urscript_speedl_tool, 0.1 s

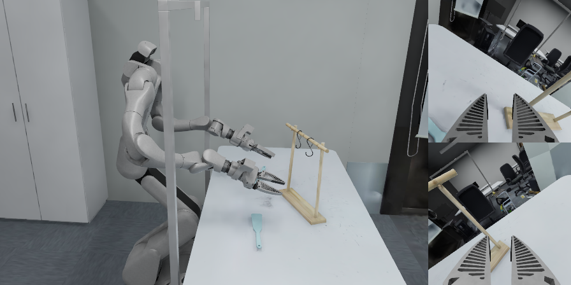R 288 760 1508, 93 35 -12, -30 53 -79, 44. L 309 788 1956, 88 45 -11, 14 -49 -86, 54. Base. Camera 955, 0 34 94, 100 0 0

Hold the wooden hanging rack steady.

speedl(in_tool([0.054, -0.132, 0.032, 0.46, 0.21, -0.56]), a=5) # right
rq_move(159) # right
speedl(in_tool([0.019, 0.122, 0.007, -0.19, 0.02, 0.57]), a=5) # left
rq_move(139) # left
set_base([0.000, 0.000, 0.00])
